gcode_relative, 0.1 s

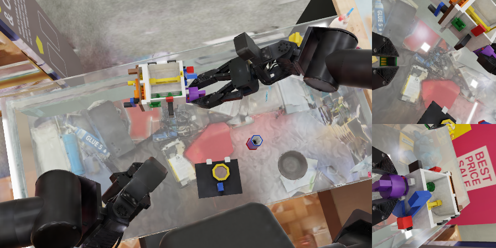R 416 -63 50, -1 88 -48, 96 -12 -24, 39. L 255 106 73, 41 -26 -88, -79 -58 -20, 15. Camera 167 23 961, 20 -5 -98, -24 -97 0

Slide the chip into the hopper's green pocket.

T1 G91 G1 X0.0 Y0.0 Z0.0 A0.0 B0.0 C0.0 S0.0
T2 G91 G1 X7.2 Y-3.2 Z2.3 A-2.3 B-2.6 C1.9 S0.0
